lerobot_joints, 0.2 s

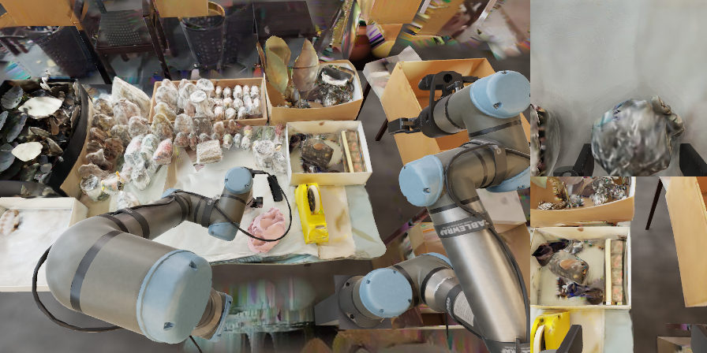R joints -72 -54 -112 -79 82 14, 371 -366 407, 46 -1 -89, 2 -100 2, 88. L joints -107 -90 -144 -28 93 -17, 318 84 22, 18 0 -98, 0 -100 0, 73. Camera -108 22 1032, 48 -2 -88, -1 -100 1
{"right_j1.pos": -72.4, "right_j2.pos": -54.2, "right_j3.pos": -112.0, "right_j4.pos": -78.9, "right_j5.pos": 82.5, "right_j6.pos": 14.2, "right_grip.pos": 100, "left_j1.pos": -107.0, "left_j2.pos": -89.8, "left_j3.pos": -144.1, "left_j4.pos": -27.8, "left_j5.pos": 93.4, "left_j6.pos": -17.2, "left_grip.pos": 83}

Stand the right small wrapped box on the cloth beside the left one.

{"right_j1.pos": -72.4, "right_j2.pos": -54.2, "right_j3.pos": -112.0, "right_j4.pos": -78.9, "right_j5.pos": 82.5, "right_j6.pos": 14.2, "right_grip.pos": 100, "left_j1.pos": -106.9, "left_j2.pos": -87.7, "left_j3.pos": -143.6, "left_j4.pos": -30.9, "left_j5.pos": 93.2, "left_j6.pos": -17.1, "left_grip.pos": 95}
